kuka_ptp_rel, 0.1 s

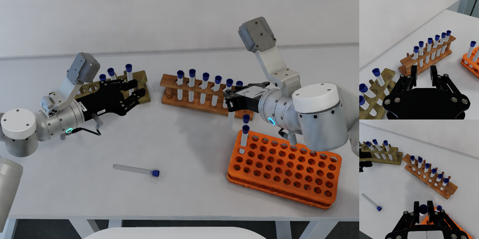R joints 75 49 -69 -114 113 41 -48, 514 -76 245, 67 35 -65, 45 -89 -1, 14. L joints -31 37 22 -86 -31 22 -41, 576 124 181, 60 -76 -25, -79 -62 0, 23. Camera 24 7 878, 56 3 -83, 1 -100 -3

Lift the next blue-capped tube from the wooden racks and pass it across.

R: PTP_REL {A1 -1.09, A2 1.53, A3 0.93, A4 -1.01, A5 -0.52, A6 0.28, A7 0.94}
R: GRIP(0.0)
L: PTP_REL {A1 0.27, A2 0.25, A3 -0.40, A4 1.39, A5 0.12, A6 -1.06, A7 0.07}
L: GRIP(22.5)
